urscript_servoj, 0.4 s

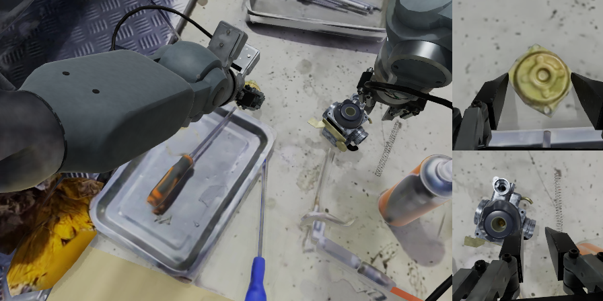R joints -5 61 -57 65 131 -21 60, 572 -211 129, 21 -14 -97, -34 -94 7, 23. L joints 13 -91 65 -18 -78 16 1, 658 9 15, 50 -25 -83, -44 -90 0, 61. Camera 224 -4 703, 40 5 -92, 13 -99 1
servoj([-0.0892, 1.0668, -0.9901, 1.1360, 2.2824, -0.3630, 1.0517]) # right
rq_move(198) # right
servoj([0.2281, -1.5920, 1.1402, -0.3078, -1.3566, 0.2833, 0.0154]) # left
rq_move(101) # left

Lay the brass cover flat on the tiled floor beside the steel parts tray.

rq_move(195) # right
servoj([0.2003, -1.3951, 1.1098, -0.6914, -1.3939, 0.3486, -0.1707]) # left
rq_move(100) # left
